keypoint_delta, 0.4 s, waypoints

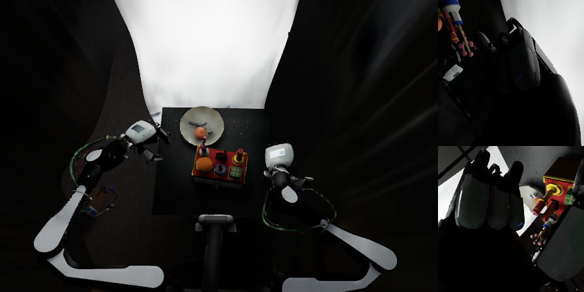R 222 995 307, -18 98 12, -8 11 -99, 67, tips 39 117 70, 42 27 81, 23 76 1, 39 72 -12, 53 71 -25. L -204 1002 379, 82 48 -32, 43 -14 89, 48, tips 32 -109 77, 36 -39 86, 15 -76 10, 30 -76 -4, 44 -76 -15. Camera 1184, 1 93 37, 100 -1 0

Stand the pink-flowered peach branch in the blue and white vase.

R500500500501499506500501494t500499500i500501500 L500498500505493506501496496t500500500i500500500
